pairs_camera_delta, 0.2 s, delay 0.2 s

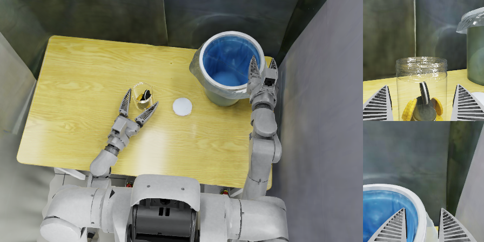R 297 -219 1174, 16 -75 64, 98 17 -5, 60. L -157 -96 1323, 44 -83 34, 90 42 -14, 116. Camera 1293, 0 -31 -95

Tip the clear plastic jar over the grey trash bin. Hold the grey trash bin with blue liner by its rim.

R: position x=+0 y=-1 z=-2 rotation rx=+0.1 ry=-0.1 rz=+0.1 grip=-17 | L: position x=+0 y=+0 z=+1 rotation rx=-0.2 ry=-0.3 rz=+0.1 grip=-17
